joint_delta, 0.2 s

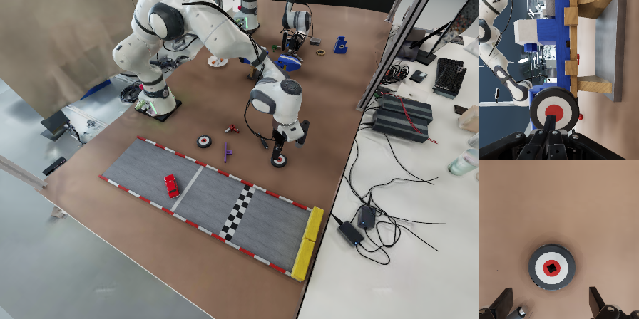R joints 2 42 -6 -89 5 132 -14, 710 -553 78, 2 -1 -100, 15 -99 1, 88. L joints 12 46 -27 -123 -96 110 -100, 473 145 109, 6 -100 0, 1 0 -100, 0. Camera 846 -1128 869, -28 48 -83, 87 49 -2

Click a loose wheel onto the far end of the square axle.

R498536502544505477509500 L500496501497502499498500
